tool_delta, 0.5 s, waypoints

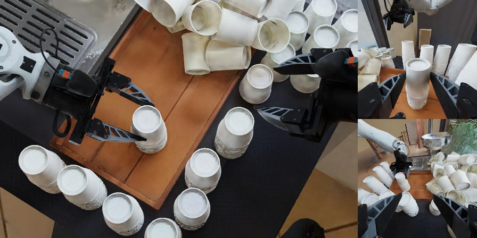R 141 771 263, -77 57 27, 42 15 89, 70. L -59 867 243, 89 30 -34, -35 -1 -94, 49. Camera 959, 0 96 28, 100 0 0

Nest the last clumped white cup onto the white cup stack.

R501500500500500500501 L492500507499499501497
